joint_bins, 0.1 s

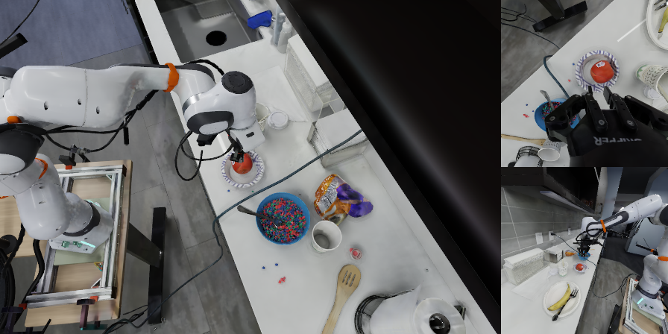R joints 24 4 -11 -117 0 121 33, 552 129 164, -1 -1 -100, 35 94 -1, 30. Camera 553 -354 1067, 2 44 -90, 100 -7 -1

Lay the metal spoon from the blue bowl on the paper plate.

113 129 132 126 128 131 115 87
